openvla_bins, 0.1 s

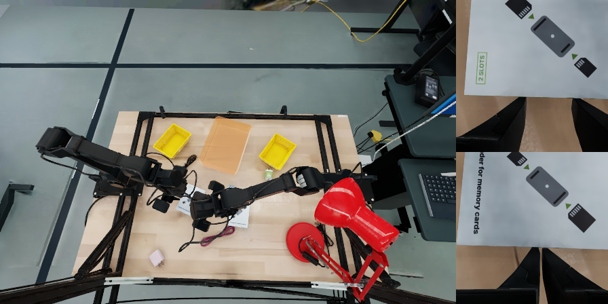R -104 216 865, -48 17 86, 36 -86 37, 0. L -200 177 875, 35 52 78, -38 84 -39, 32. Camera 928, 0 -42 -91

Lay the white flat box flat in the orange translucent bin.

129 125 127 127 128 130 0 130 124 127 127 129 130 102
